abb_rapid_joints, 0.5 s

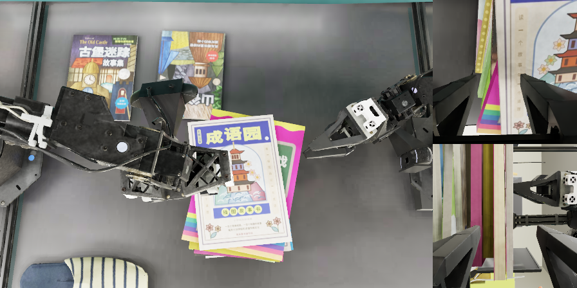R joints -37 7 69 -69 -86 -77, -9 -154 167, -53 85 1, 1 -1 100, 48. L joints -11 7 4 2 72 -109, -74 53 195, 2 -14 -99, 12 -98 14, 36. Camera -169 0 809, 25 2 -97, 2 -100 -2
T_ROB_R: MoveAbsJ [-36.9,6.5,69.2,-68.8,-85.5,-76.5], vmax, fine, tool0;
T_ROB_R: g_MoveTo 48.4;
T_ROB_L: MoveAbsJ [-11.4,6.8,3.8,2.5,71.6,-108.6], vmax, fine, tool0;
T_ROB_L: g_MoveTo 36.1;

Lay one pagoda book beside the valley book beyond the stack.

T_ROB_R: g_MoveTo 47.8;
T_ROB_L: MoveAbsJ [-11.3,7.2,5.3,2.5,69.8,-108.7], vmax, fine, tool0;
T_ROB_L: g_MoveTo 35.8;
